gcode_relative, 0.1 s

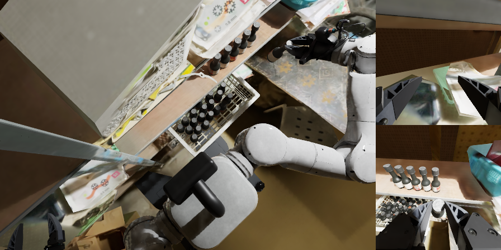R 169 -595 133, 79 11 -60, 13 -99 -1, 26. L 255 424 201, 90 -34 -26, -35 -94 -1, 90. Camera 87 -11 858, 15 -13 -98, -66 -76 0

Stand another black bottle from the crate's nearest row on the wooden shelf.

T1 G91 G1 X20.3 Y-4.5 Z0.6 A-0.2 B0.5 C-1.0 S12.8
